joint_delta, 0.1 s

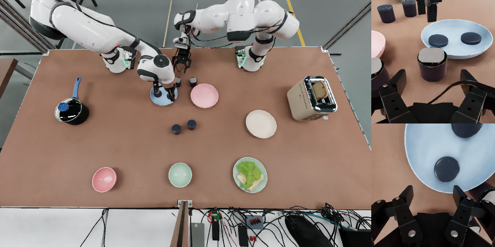R joints -7 37 60 -125 -40 138 162, 308 -75 74, -8 5 -100, -99 -13 8, 73. L joints -49 58 -58 -123 111 75 -149, 104 -35 67, 88 -24 -41, -28 -96 -3, 78. Camera 822 24 940, -33 -1 -94, 0 100 -1

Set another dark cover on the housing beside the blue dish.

R688301312377714655532499 L474526536520526485463499
